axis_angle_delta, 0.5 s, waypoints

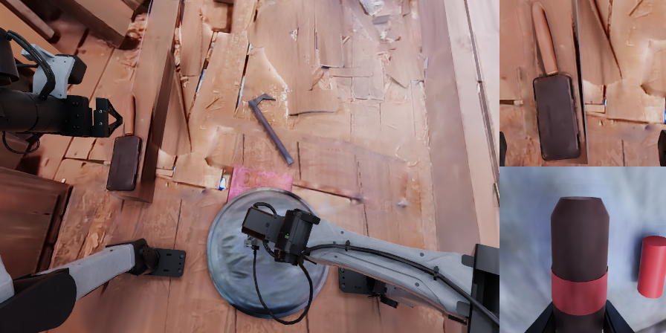R 81 -67 56, 0 -5 -100, 100 -2 1, 27. L 275 354 311, 46 0 -89, -1 -100 0, 98. Camera 52 8 714, 33 6 -94, 8 -100 -3

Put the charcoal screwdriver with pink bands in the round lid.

right position: -1.8 2.1 -1.7; rotation: 0.84 0.28 -0.46 2.1; gripper: 2.0
left position: 0.0 0.0 0.0; rotation: 0.46 -0.81 -0.36 0.1
